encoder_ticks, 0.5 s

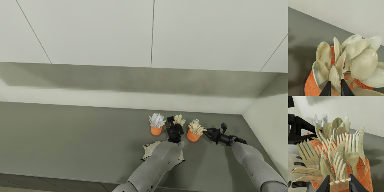R joints -18 -31 9 40 -39 11 82, 612 -375 122, 48 88 0, 84 -46 -30, 22. L joints 20 -1 -48 -68 52 1 -35, 656 -169 128, 86 -21 -46, 0 -91 42, 11. Torso joints -74. Base. Camera 155 59 864, 74 0 -67, 0 -100 0
1841,1699,2149,2504,1604,2177,2987,22,2275,2037,1504,1270,2636,2056,1644,11,-74,0,0,2048

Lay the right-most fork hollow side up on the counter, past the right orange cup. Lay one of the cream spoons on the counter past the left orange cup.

1841,1696,2149,2506,1606,2176,2985,17,2280,2040,1497,1268,2645,2057,1637,2,-74,0,0,2048
